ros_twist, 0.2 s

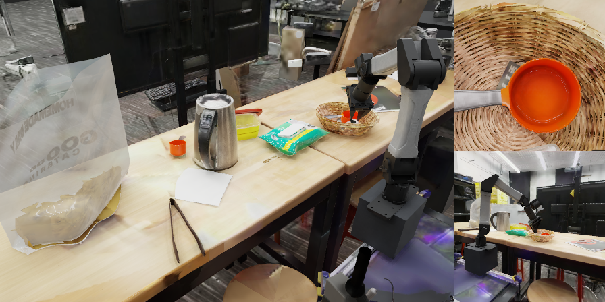R 290 -250 72, 40 -39 -83, -69 -72 0, 22. Camera -287 938 679, 63 -58 -52, -68 -73 0

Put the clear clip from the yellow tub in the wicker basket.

twist: {linear: {x: -0.003, y: 0.001, z: -0.003}, angular: {x: 0.00, y: 0.00, z: 0.00}}
gripper: {position: 0.016}
